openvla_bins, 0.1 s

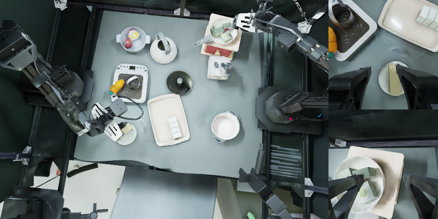R 316 -348 973, -18 -36 92, 97 7 22, 62. L -174 36 947, 38 -10 92, 63 76 -17, 43. Camera 1056, 1 -20 -98

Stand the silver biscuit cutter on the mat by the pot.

128 128 128 128 128 128 255 132 111 127 130 131 132 179
